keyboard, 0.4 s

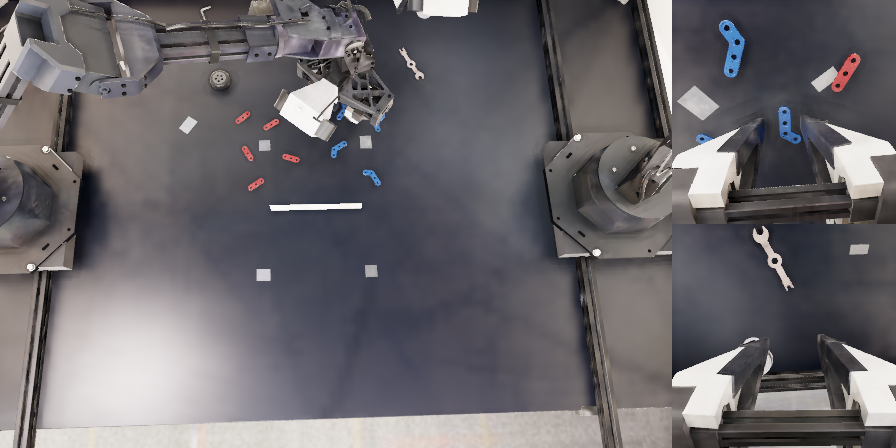R 125 680 532, -7 100 0, -100 -7 -3, 37. L 15 772 399, 0 100 -1, -81 0 59, 27. Camera 785, 0 97 25, 100 0 0

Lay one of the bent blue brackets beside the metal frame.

R> d14 r14 s23 e5 L> d1 r3 x26
